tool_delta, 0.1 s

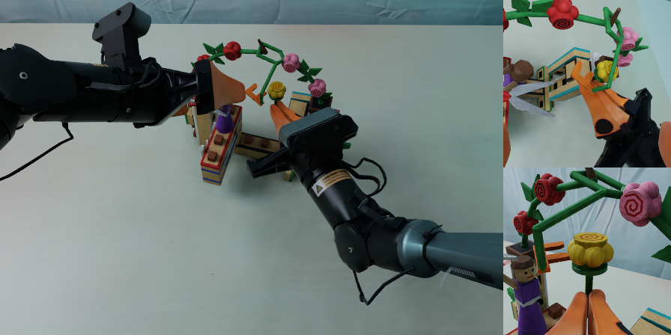R 52 508 369, -43 11 89, 90 1 44, 4. L -49 425 331, 69 59 43, 72 -64 -27, 99. Camera 706, 2 88 48, 100 -2 0

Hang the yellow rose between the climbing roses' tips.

R505498505500501500496 L500500500500500500501
